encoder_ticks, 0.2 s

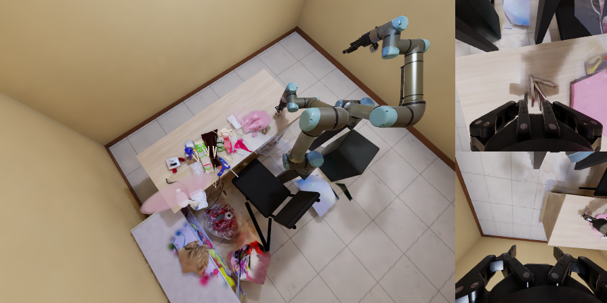R joints 46 -127 110 -96 -70 -40, 374 -355 435, 49 0 -87, -1 100 0, 87. L joints 48 -74 121 -137 -90 -26, 452 84 37, 1 1 -100, 26 97 1, 26. Camera 166 965 1449, 22 -21 -95, -69 -73 0
2569,598,3304,961,1248,1594,87,2597,1201,3421,488,1024,1751,26

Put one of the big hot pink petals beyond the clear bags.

2569,598,3304,961,1248,1594,87,2599,1204,3416,496,1021,1753,26
